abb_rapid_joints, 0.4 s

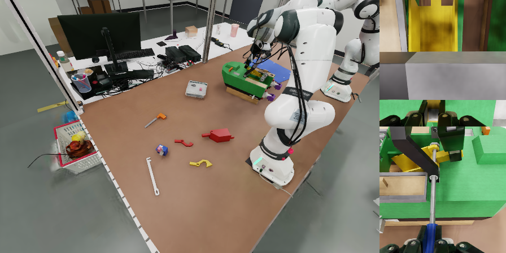R joints 54 25 -29 -110 66 122 -118, 514 -105 172, -15 65 -74, 97 23 0, 14. L joints -38 29 -10 -95 17 127 112, 518 50 177, 16 4 -99, -23 97 0, 16. Camera -50 1170 752, 47 -48 -74, -66 -75 7
T_ROB_R: MoveAbsJ [53.8,25.1,-29.3,-109.9,66.3,121.7,-117.7], vmax, fine, tool0;
T_ROB_R: g_MoveTo 14.4;
T_ROB_L: MoveAbsJ [-37.5,28.6,-10.4,-94.5,16.8,126.9,111.8], vmax, fine, tool0;
T_ROB_L: g_MoveTo 16.3;

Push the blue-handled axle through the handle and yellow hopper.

T_ROB_R: MoveAbsJ [53.3,25.1,-29.5,-110.1,66.1,121.3,-118.1], vmax, fine, tool0;
T_ROB_R: g_MoveTo 0.4;
T_ROB_L: MoveAbsJ [-37.5,27.7,-10.7,-94.0,16.6,125.4,112.0], vmax, fine, tool0;
T_ROB_L: g_MoveTo 35.5;
